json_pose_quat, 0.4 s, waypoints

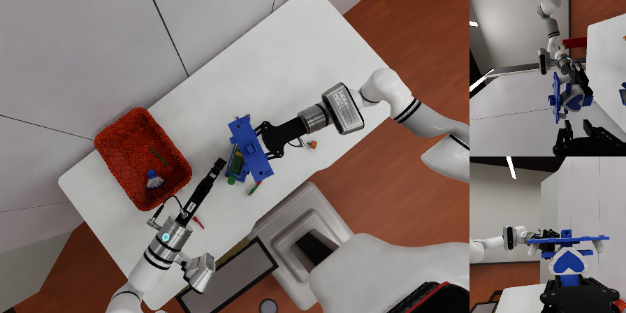R 411 15 300, 21 98 -1, 98 -20 6, 30. L 422 89 345, 32 -94 -6, 5 8 -100, 27. Camera 381 80 825, 8 -6 -100, -61 -79 0
{"right": {"position": [0.411, 0.015, 0.300], "rotation": [0.427, -0.536, -0.465, -0.561], "gripper": 0.030}, "left": {"position": [0.422, 0.089, 0.345], "rotation": [0.138, -0.092, 0.723, -0.671], "gripper": 0.027}}

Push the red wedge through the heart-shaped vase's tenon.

{"right": {"rotation": [0.426, -0.537, -0.465, -0.561], "gripper": 0.000}, "left": {"position": [0.398, 0.149, 0.251], "rotation": [0.177, -0.088, 0.855, -0.479], "gripper": 0.028}}
